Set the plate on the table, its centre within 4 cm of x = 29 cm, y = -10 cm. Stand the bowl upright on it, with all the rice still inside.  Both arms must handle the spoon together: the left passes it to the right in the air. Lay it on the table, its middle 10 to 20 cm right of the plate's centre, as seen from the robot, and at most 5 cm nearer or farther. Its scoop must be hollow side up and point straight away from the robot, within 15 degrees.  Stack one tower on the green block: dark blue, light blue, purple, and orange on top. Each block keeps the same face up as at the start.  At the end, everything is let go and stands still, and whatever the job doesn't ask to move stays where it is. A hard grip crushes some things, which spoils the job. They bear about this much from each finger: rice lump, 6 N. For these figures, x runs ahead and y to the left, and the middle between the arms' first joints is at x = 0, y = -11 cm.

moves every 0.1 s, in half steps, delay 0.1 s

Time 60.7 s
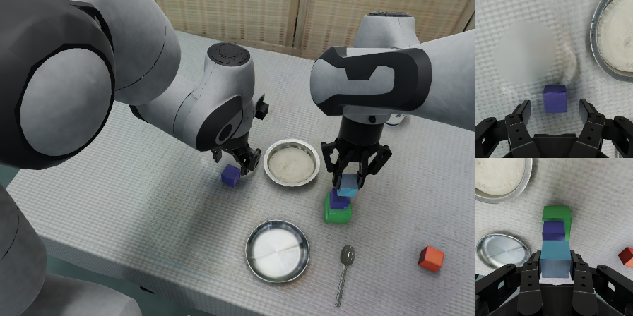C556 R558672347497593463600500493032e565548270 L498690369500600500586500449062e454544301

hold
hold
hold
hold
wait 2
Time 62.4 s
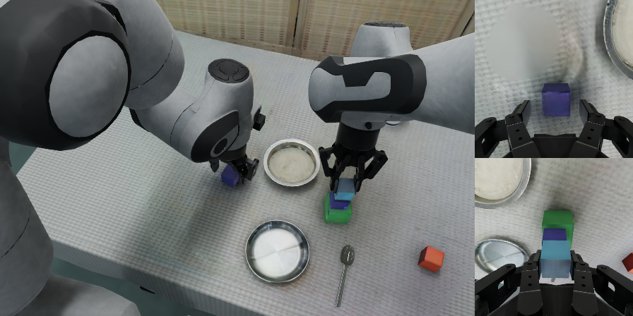C556 R558677347497593462600501494032e566549273 L497697367499600500588501452061e456547306

R499500496499500498526 L513514513501500497460
R499498496500500500518 L513514513501500497460
R499468496500500500509 L513514513501498496460
R499438496 L513514513501498496467
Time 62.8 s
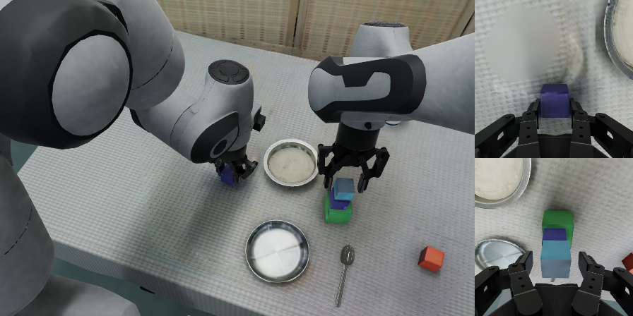C556 R558677347497593462600501494058e566549273 L497697367499600500588501452033e456547306

R501440496 L512514511501498496467
R514424480502504499500 L512514511499500498467
R531418466506508500500 L511514509
R535422459506510500500 L511514509
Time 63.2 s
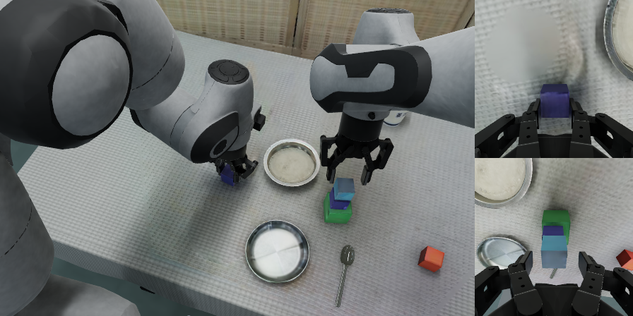C556 R559670349498593464600499493058e566548270 L497697367499600500588501452033e456547306

R550444441511514501500 L510494509
R557470426513518502500 L510474511
R567492416516520503500 L510454509
R571512417520520504500 L511428509
